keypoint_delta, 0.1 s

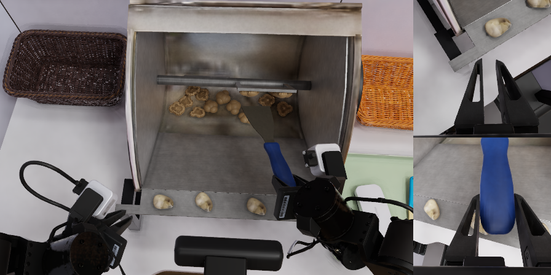R 135 627 217, -31 64 71, 95 28 16, 31. L -141 645 154, 43 71 56, 83 -8 -55, 13. Camera 874, 0 90 43, 100 0 0

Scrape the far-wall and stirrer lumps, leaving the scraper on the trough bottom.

R498501500530509505470491495 L500500500497500503504499498
